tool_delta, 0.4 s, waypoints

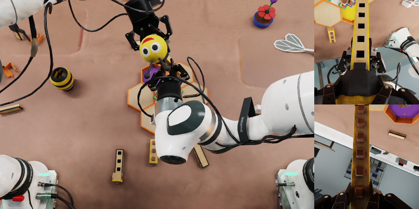R 23 754 434, -2 30 95, -91 38 -14, 32. L -5 680 427, 40 56 -72, 90 -38 20, 63. Camera 1042, -1 93 36, 100 2 0

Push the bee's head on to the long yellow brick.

R516498507500501499468 L497504497498502499460
